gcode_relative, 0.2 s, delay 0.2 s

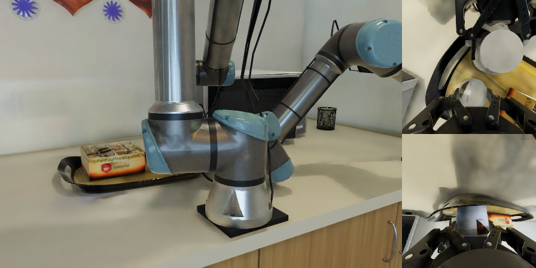R 326 379 59, 83 38 -42, -41 91 1, 81. L 423 377 40, 0 0 -100, -41 91 0, 73. Camera -603 833 372, 85 -47 -23, -49 -87 0

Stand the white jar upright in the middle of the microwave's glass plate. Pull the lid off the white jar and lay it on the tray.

T1 G91 G1 X0.0 Y0.0 Z0.0 A0.0 B0.0 C0.0 S41.8
T2 G91 G1 X0.7 Y0.0 Z-2.5 A0.0 B0.0 C0.0 S33.3
